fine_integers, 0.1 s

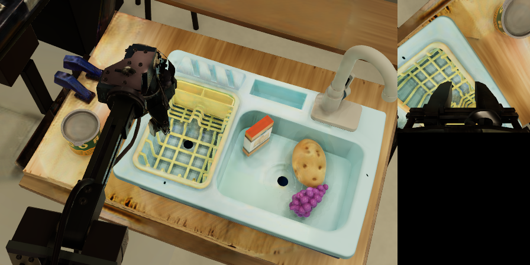R 352 67 102, 2 1 -100, 54 84 2, 29. Camera 20 -152 798, 43 18 -89, 38 -92 0
35188,6746,10202,8830,29983,258,2932

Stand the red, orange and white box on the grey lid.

37901,135,10613,8703,30024,248,2952
